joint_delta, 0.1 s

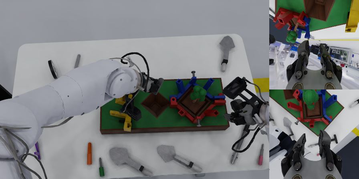R joints -40 -11 25 -117 -8 -1 50, 397 -259 182, 37 38 -85, 60 -79 -9, 39. L joints -13 -74 44 -78 140 6 19, 521 -25 173, 25 -58 -78, 68 68 -29, 32. Camera 139 72 1019, 39 -2 -92, -6 -100 0

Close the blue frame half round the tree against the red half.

R494477489497451511501500 L461522502471511487558501
